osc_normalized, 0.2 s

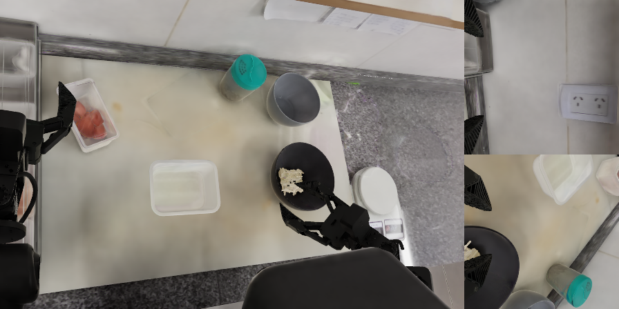R 271 -312 109, 64 37 -67, 67 -69 26, 59. L 491 223 208, 96 -14 -24, -14 -99 1, 95. Camera 153 204 894, 24 -43 -87, -12 -90 41

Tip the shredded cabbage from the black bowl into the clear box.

[0.003, -0.008, -0.067, -0.006, 0.006, 0.005, 0.44, 0.000, 0.000, 0.000, 0.000, 0.000, 0.000, -1.00]
